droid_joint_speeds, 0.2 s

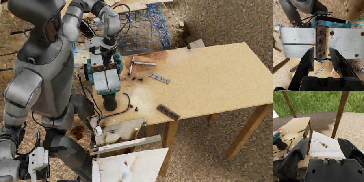R joints 15 -15 -72 -38 23 47 80, 168 -285 226, 90 36 -25, 36 -93 -5, 80. L joints -50 107 -46 -33 -19 -33 -83, 122 184 180, -27 -13 -95, -42 91 0, 38. Camera 394 -490 849, -12 62 -77, 98 18 -1

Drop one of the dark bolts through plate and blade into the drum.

[0.00, 0.00, 0.00, 0.00, 0.00, 0.00, 0.00, 0.00, -0.02, 0.02, 0.02, 0.01, -0.05, 0.05, -0.01, 0.53]
